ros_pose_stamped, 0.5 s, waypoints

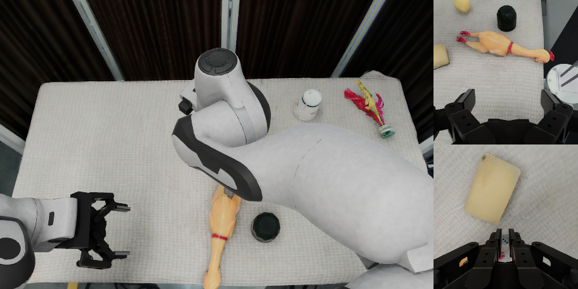R 562 74 114, 0 0 -100, 86 -51 0, 10. L 284 232 196, 14 -60 -79, -97 -23 0, 85. Camera 216 24 886, 39 6 -92, 14 -99 0
right_pose: {position: {x: 0.5622, y: 0.0736, z: 0.1142}, orientation: {x: 0.870, y: 0.493, z: 0.002, w: 0.001}}
right_gripper: {position: 0.0098}
left_pose: {position: {x: 0.2841, y: 0.2322, z: 0.1961}, orientation: {x: 0.742, y: -0.587, z: 0.255, w: 0.200}}
left_gripper: {position: 0.0848}

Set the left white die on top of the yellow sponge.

right_pose: {position: {x: 0.5725, y: 0.1231, z: 0.0952}, orientation: {x: 0.870, y: 0.492, z: -0.003, w: -0.003}}
right_gripper: {position: 0.0002}
left_pose: {position: {x: 0.2876, y: 0.2333, z: 0.1991}, orientation: {x: 0.743, y: -0.585, z: 0.255, w: 0.202}}
left_gripper: {position: 0.0850}
